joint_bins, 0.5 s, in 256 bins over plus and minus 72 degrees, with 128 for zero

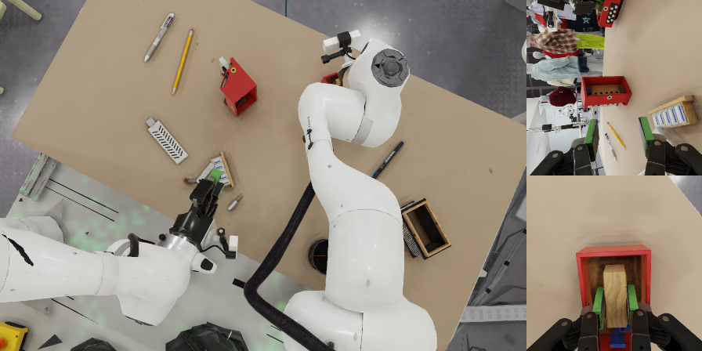R joints 26 29 -9 -96 13 134 -32, 675 -165 50, 13 13 -98, 73 -69 0, 23. L joints -16 -1 -55 -146 93 117 -62, 345 13 108, 94 0 -34, -34 -17 -93, 45. Camera 275 -137 1181, 11 6 -99, 43 -90 0

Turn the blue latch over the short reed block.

128 126 128 128 127 126 129 117 128 128 128 128 128 128 128 139
